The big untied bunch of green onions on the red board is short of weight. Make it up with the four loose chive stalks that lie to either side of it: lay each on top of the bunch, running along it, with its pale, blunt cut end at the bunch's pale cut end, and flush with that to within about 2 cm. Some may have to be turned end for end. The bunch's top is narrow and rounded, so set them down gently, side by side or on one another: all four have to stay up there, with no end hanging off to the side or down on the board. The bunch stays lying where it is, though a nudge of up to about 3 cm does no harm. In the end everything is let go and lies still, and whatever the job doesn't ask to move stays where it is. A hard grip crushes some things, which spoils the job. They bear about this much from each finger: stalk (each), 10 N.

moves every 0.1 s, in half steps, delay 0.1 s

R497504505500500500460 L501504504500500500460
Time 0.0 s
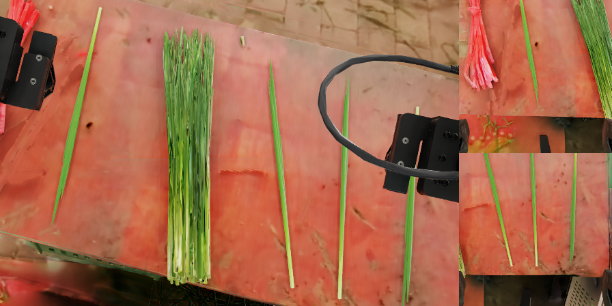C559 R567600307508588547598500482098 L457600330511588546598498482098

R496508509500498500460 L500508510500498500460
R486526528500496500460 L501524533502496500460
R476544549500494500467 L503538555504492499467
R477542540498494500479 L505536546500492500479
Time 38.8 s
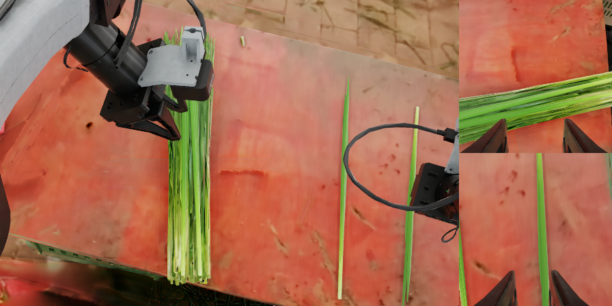C559 R597654326514588545596498473026 L505632338563577489484499401042

R516530507505496503500 L509514504493504496500
R507526504505496503500 L509514502493502496500
R498526499503496505500 L509516502493502497500
R497528497501496506500 L509514502493502497500
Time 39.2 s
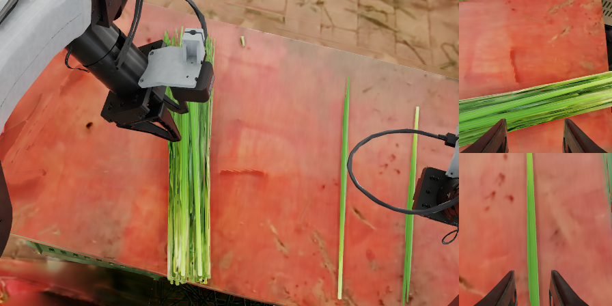C559 R600659328515587546596497474026 L505633338563577488483499401042

R497524497503496505500 L509516502493502497500
R498522499503496505500 L509516502493502497500
R497518497503496505500 L509516502493502497500
R498518499503496505500 L508516500493502497500
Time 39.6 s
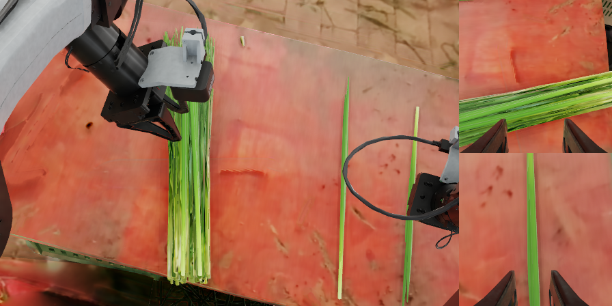C559 R600663328515587546596497474026 L505633338563577488483499401042

R498518499503496505500 L508516500493502497500
R497514497501496506500 L506514501495502497500
R497510497501496506500 L504508501
R500504498503496505500
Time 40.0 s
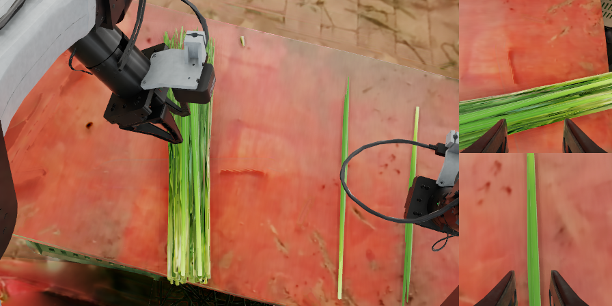C559 R600665328515587546597497474026 L506635338563576486482497402042

R500504498503496505500
R500502498503498505500
R500502498503498505500
R498502499503498505500
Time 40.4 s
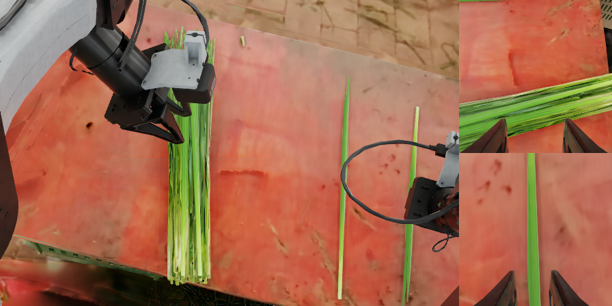C559 R600665327514587547597498474026 L506635338564576486482497402042

hold
hold
hold
hold
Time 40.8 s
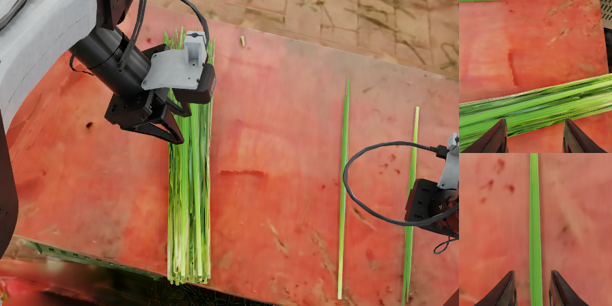C559 R600665327512587548597501475026 L506635338564576486482497402042

hold
hold
R502504500
R502506500
R502518500
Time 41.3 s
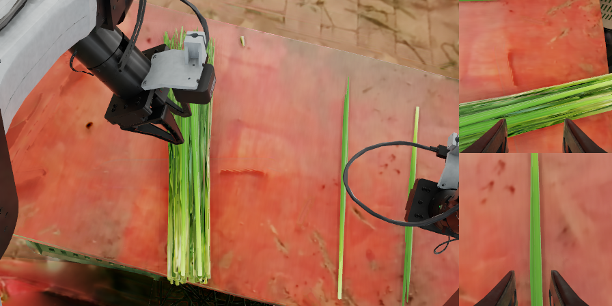C559 R600665328512587548597501475026 L506635338564576486482497402042

R502530500
R501538498
R499538496
R499532496
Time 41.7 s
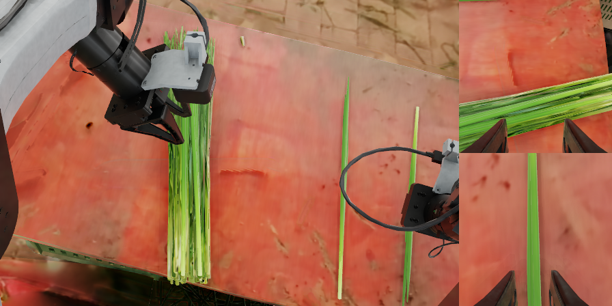C559 R600671328512587548597501475026 L506635338564576486482497402042

R500518498
R500514498
R500512500
R500516500
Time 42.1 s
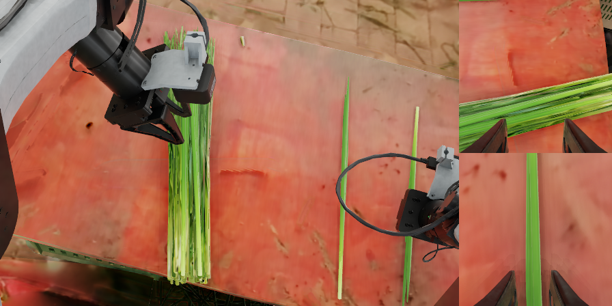C559 R600674328512587548597500475026 L506635338564576486482497402042

R498520499
R498516499
R498512499
R500510500
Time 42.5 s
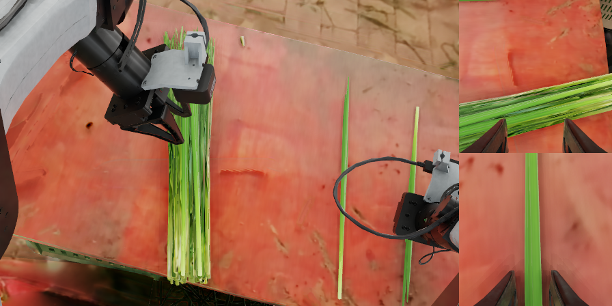C559 R600676328512587548597500475026 L506635338564576486482497402042

R500510498
R497510497
R497510495
R497510495
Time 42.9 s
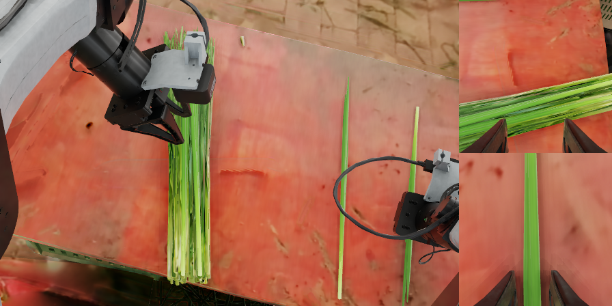C559 R600676328512586549597500475026 L506635338564576486482497402042

R497510495
R497510495
R497510497496500501483
R497508497496500501483
R495508495496500501492
R495508495
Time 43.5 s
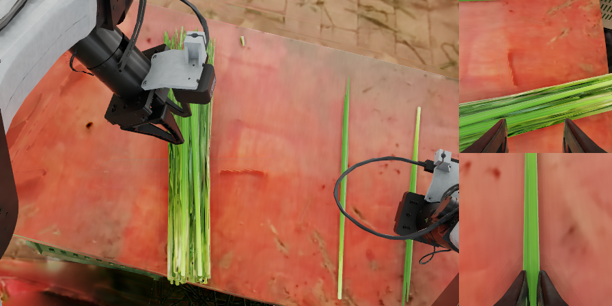C559 R601676328513586549597500475010 L506635338564576486482497402042

R495508495
R495508495
R495508497
R497508495
R497508495
R499506496
R499506496
R499506496
R500504498
R500504498
R500504498
R500504498
R500504498
R500504498
R498504499
R498504499
R500504498
R500492500502500500500 L508500498
R503480503503500497500 L516500496
R503464505507500494500 L539500491
R508450508510500491500 L558498484
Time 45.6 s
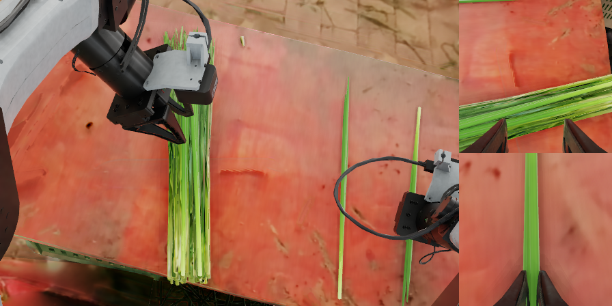C559 R601676328513586549597500475010 L507635338564576486481498402042

R508422508511500493500 L552496484
R509392510510500491500 L536496486494494501500
R515390521514500489500 L515496492494492501500
R526364539523496482500 L505494495496494501500
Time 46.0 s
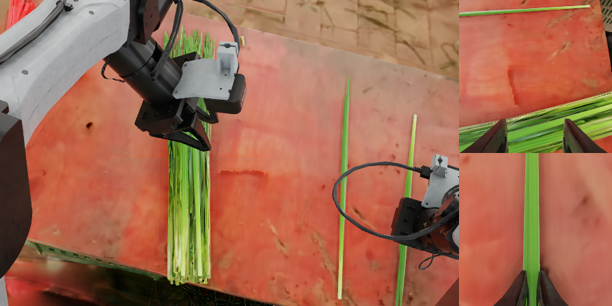C559 R597675323507590542597504475010 L515636336564576485480497402042

R523344544525492482500 L503492497
R525358544526492480500 L503492497
R525362546528492479500 L503492497
R503364538525480484500 L503492497
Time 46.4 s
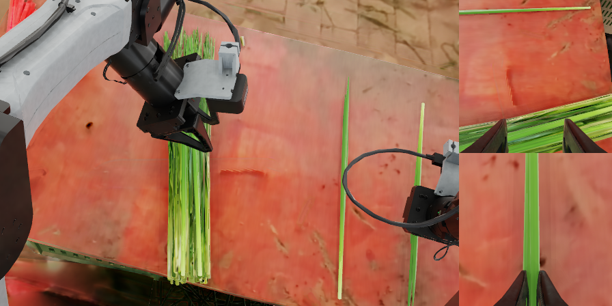C559 R598665324508590542597503477010 L515636336564576485481496402042

R486352536523468486500 L501492498
R494362545529472483500 L501492498
R497372550533474482500 L500492500
R477392542527466485500 L500492500
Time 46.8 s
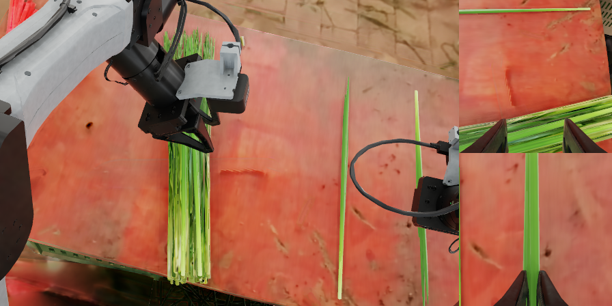C559 R595658324503591542599503486010 L516636336564576485482495402042

R460398538526454488500 L500492500
R450400540528444487500 L500492500
R448404541530440487500 L500492500
R446408541530438489500 L500492500
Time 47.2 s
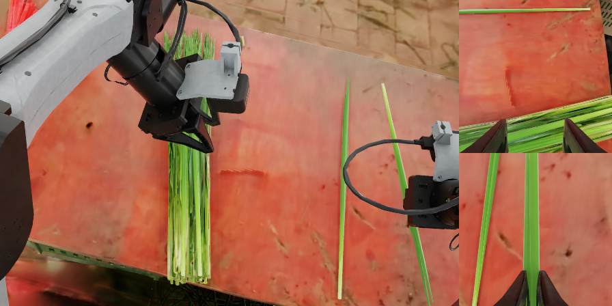C559 R587655324490591540599507508010 L516636336564576485482495402042

R444412540530438489500 L500494500
R444414542530438489500 L500496500
R442422540530436489500
R444426540529438491500
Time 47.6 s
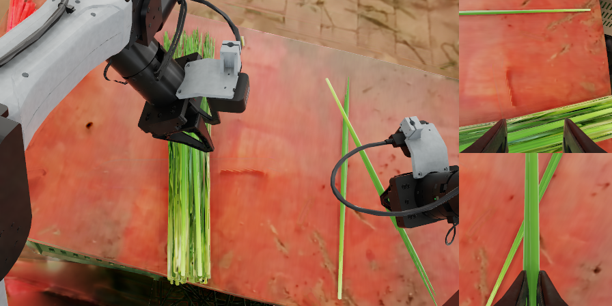C559 R577653324478591536593508537010 L516635336564576485482496402042

R443434538527438494500
R443440538527438494500
R441446536525438494500
R440446534525438494500
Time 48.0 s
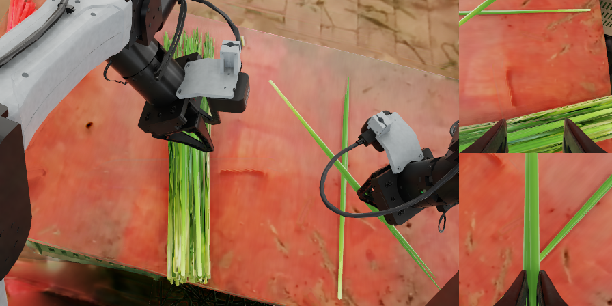C559 R568651325468590529580509559010 L516635336564576485482496402042

R441446536526440496500
R442448534526440496500
R440450534526440498500
R461452534526458498500
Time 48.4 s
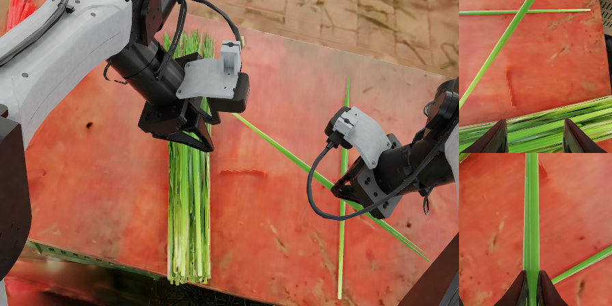C559 R557650325459590516556511582010 L516635336564576485482496402042

R463452535526462498500
R464452531524464498500
R460454532524464498500
R472456531524474498500
